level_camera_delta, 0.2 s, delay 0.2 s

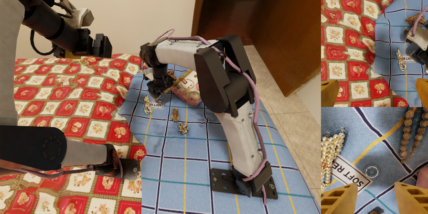R -37 509 396, -5 100 5, 73 1 68, 46. L -233 256 362, 8 89 45, 99 -3 -11, 94. Camera 562, -6 84 53, 100 8 0

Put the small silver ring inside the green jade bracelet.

R497511498497500505501 L500500500
